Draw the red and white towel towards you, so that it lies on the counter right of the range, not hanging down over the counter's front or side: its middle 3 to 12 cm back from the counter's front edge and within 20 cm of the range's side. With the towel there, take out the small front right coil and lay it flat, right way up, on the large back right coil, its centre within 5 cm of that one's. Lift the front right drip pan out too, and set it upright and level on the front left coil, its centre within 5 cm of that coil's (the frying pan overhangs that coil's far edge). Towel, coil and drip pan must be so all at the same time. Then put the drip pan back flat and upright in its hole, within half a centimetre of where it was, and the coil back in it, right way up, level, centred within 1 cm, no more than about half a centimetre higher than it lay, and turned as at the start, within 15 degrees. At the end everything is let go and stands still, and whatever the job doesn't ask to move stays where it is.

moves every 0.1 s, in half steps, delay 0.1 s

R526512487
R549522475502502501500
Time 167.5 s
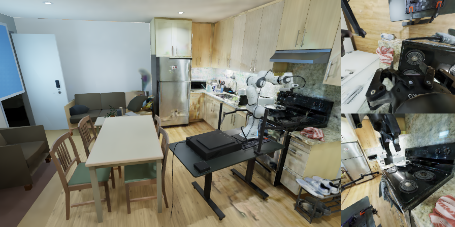C519 R856642746516597483469521593088e731576722

R573532463502504501500
R566526467
R575524464500502502500
R582522465502502501500
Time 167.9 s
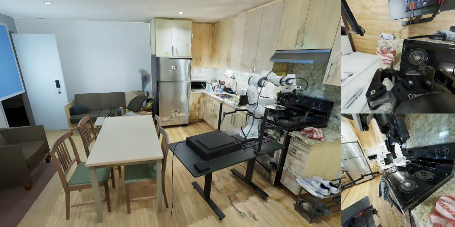C519 R863647742514598484471519594088e737575723

R592524458
R576516466
R578520466502502501500
R582520467
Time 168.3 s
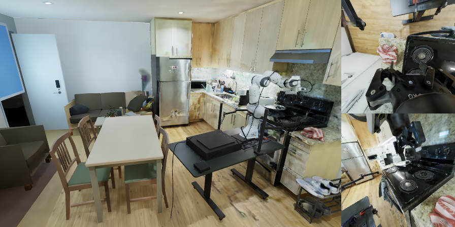C519 R872651736513598485473519594088e746575725

R590524465504502501500
R574518473
R577522472504502501500
R583524470504502501500
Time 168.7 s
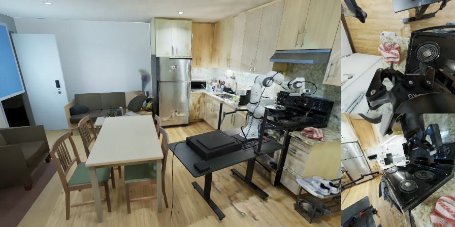C519 R882655731512598485475518595088e756575727

R592528466506502500500
R576520472
R579524471504500501500
R584526472504502501500
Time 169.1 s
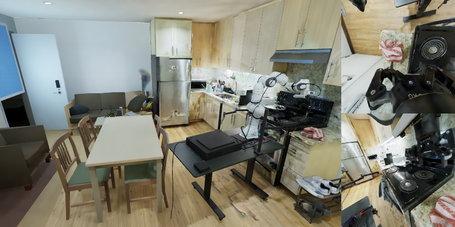C519 R891660727511598486476516596088e765577728

R593530468506502500500
R578524474
R582528473506500500500
R586530474506502500500
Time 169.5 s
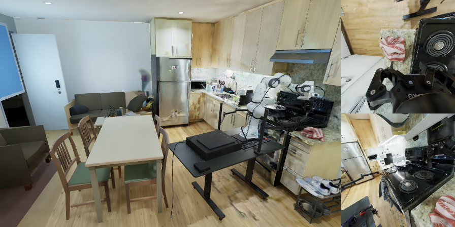C519 R899664723510599487478515596088e774579729

R596534471506502500500
R579526478
R583530477504500499500
R587532478506502499500
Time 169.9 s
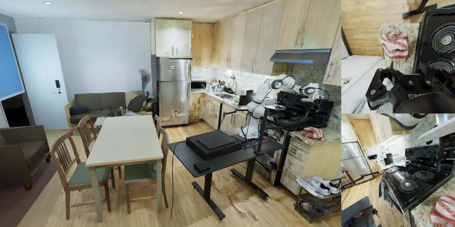C519 R909670719509599489480513597088e785584730

R594536474508502498500
R579528478506500499500
R581532477506500499500
R586536480506500499500
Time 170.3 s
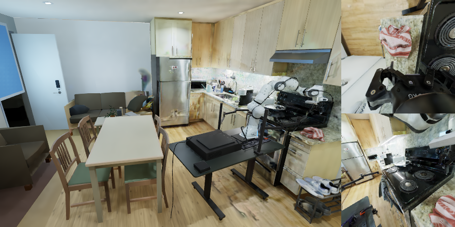C519 R919676716509599491482511598088e795590730

R594540478506502499500
R576530483
R578536482506502500500
R579538484506502500500
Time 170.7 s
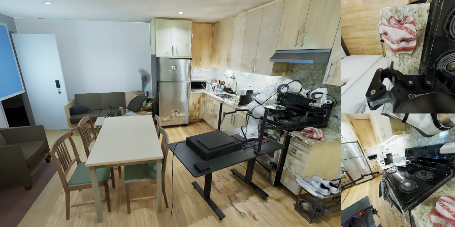C519 R929682713510599492484510598088e804598730

R586542482509502502500
R569532487507500502500
R565544488507500502500
R562556490507500502500
